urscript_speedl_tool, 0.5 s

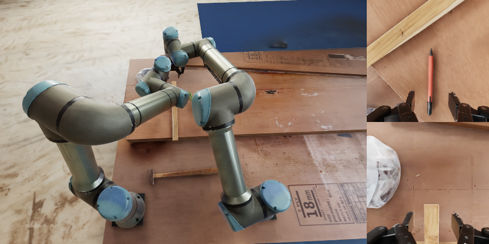R -69 879 857, 0 100 6, 100 0 4, 60. L -165 881 691, -23 96 14, -54 0 -84, 53. Camera 962, -1 86 52, 100 1 0

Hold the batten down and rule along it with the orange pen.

speedl(in_tool([0.001, 0.000, -0.019, 0.00, 0.00, 0.00]), a=5) # right
rq_move(81) # right
speedl(in_tool([-0.004, 0.001, -0.019, 0.01, -0.01, 0.00]), a=5) # left
rq_move(80) # left
